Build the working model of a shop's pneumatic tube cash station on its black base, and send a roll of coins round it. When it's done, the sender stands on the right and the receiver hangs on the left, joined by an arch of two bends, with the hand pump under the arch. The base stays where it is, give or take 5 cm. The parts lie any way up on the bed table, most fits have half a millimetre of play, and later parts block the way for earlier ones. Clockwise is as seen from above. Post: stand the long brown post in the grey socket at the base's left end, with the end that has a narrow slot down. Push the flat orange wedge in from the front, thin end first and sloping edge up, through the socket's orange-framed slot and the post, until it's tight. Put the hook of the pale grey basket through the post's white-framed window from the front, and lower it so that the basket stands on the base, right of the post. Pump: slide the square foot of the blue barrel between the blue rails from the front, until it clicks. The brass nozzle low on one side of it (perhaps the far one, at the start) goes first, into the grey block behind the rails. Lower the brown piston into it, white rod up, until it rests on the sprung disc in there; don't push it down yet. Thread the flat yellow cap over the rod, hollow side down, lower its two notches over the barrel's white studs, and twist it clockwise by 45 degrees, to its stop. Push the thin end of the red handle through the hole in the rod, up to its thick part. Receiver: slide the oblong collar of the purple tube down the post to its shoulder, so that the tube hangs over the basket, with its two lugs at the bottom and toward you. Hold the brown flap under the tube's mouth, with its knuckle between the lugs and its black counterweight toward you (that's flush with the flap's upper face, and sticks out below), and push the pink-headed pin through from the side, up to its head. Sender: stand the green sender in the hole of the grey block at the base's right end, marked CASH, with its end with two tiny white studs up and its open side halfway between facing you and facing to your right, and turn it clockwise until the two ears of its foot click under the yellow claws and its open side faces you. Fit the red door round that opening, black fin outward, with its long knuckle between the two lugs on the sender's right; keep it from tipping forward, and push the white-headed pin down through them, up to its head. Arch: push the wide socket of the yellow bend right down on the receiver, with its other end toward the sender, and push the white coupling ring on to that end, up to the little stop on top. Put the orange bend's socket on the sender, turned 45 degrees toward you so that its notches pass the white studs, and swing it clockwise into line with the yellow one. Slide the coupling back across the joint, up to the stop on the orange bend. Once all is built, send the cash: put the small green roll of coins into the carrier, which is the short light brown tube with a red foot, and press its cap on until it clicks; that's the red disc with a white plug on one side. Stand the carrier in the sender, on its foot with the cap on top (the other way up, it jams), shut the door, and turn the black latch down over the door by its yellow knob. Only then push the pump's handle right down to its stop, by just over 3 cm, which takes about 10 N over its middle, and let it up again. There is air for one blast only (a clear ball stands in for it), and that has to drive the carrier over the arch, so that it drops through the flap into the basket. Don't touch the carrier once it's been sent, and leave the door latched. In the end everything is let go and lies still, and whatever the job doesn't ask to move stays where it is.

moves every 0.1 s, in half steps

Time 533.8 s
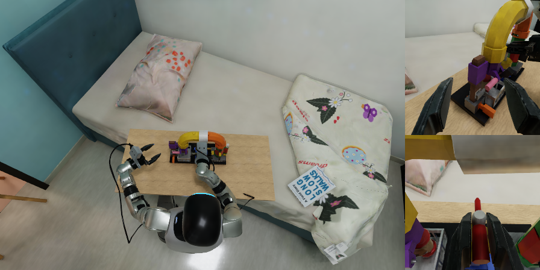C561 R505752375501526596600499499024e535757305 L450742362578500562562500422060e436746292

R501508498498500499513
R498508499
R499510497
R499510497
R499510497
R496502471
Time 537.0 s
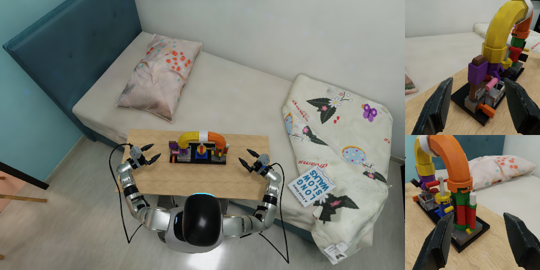C561 R554743358428502570570499572059e571747284 L450742362578500562562500422060e436746292

R509498500
R509496500
R509496500
R508498497
R508498497
R507496499
R507494499
R507494499
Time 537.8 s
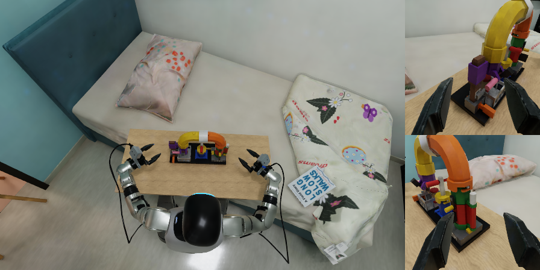C561 R554744358428502569569500572059e571747283 L450742362578500562562500422060e436746292

R507494499
R507496499
R507496499
R507496499
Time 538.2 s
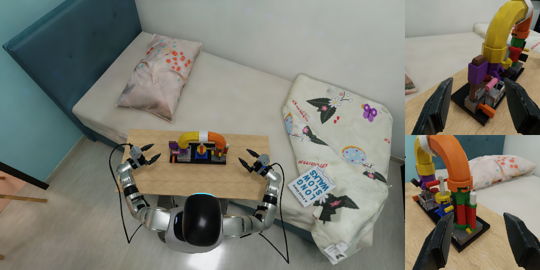C561 R553744358428502569569500572059e571747283 L450742362578500562562500422060e436746292

R507496499
R507496499
R507496499
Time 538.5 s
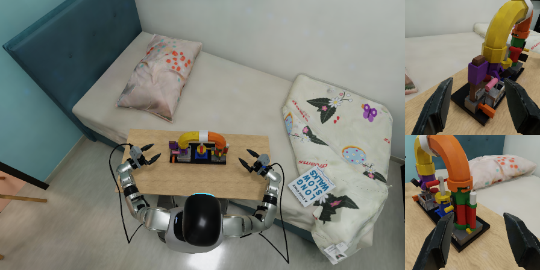C561 R553744358428502569569500572059e571747283 L450742362578500562562500422060e436746292

done
